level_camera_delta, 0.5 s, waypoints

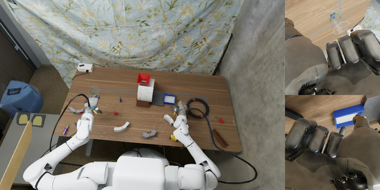R 266 1236 692, -38 83 41, -74 -1 -67, 27, tips -36 -154 233, -33 -190 234, -9 -152 134, 12 -153 130, 32 -157 124. L -316 1138 622, -9 97 24, -31 -26 92, 95, tips -66 118 226, -70 232 225, -23 155 128, -2 156 126, 18 164 119. Camera 1329, 1 84 54, 100 -1 0

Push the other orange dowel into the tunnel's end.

R583532311501558502503i500500500 L500500500500500500500
